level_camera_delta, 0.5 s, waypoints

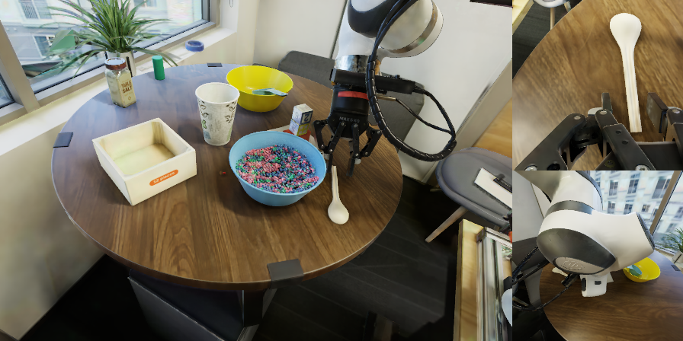R 205 371 427, -8 76 -64, -99 0 13, 39. Camera 392, 6 67 74, 100 -10 0

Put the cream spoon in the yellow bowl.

R494506500500499500461
